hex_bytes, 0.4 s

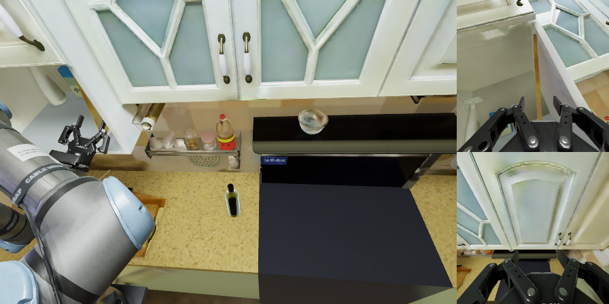R 560 98 321, 7 55 83, 100 0 -8, 87. L -497 484 588, 24 -41 88, 94 34 -10, 68. Camera 1292, -8 76 65, 99 11 0

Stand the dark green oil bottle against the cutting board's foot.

8008008008008008000028367FA7B9800800800014
